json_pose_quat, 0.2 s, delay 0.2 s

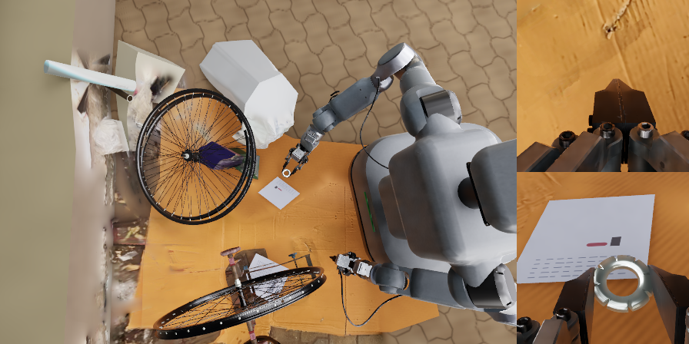R 314 -234 57, 60 54 -58, 67 -74 0, 36. L 207 155 95, 45 -26 -86, -50 -86 0, 0. Camera 484 -5 1532, -3 -17 -98, -98 19 0
{"right": {"position": [0.314, -0.234, 0.057], "rotation": [0.163, -0.831, -0.319, -0.427], "gripper": 0.036}, "left": {"position": [0.207, 0.155, 0.095], "rotation": [0.069, 0.930, -0.252, 0.260], "gripper": 0.000}}

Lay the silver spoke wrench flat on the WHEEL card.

{"right": {"position": [0.343, -0.173, 0.061], "rotation": [0.178, -0.817, -0.343, -0.428], "gripper": 0.025}}
